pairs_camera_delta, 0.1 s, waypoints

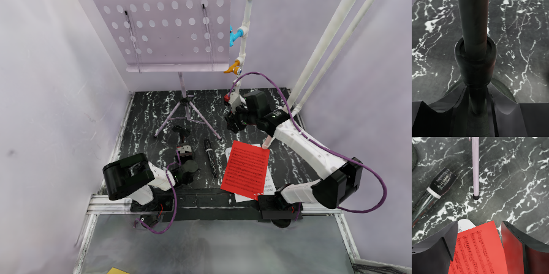R 118 -67 758, -57 -12 81, 60 -73 32, 50. L -114 68 861, -16 -77 61, 99 -12 11, 16. Camera 853, -2 -51 -86

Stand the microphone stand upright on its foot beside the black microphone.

R: position x=+0 y=+0 z=+0 rotation rx=-0.2 ry=-0.1 rz=-0.1 grip=+1 | L: position x=+3 y=-3 z=-2 rotation rx=+0.4 ry=+2.1 rz=-1.5 grip=-16
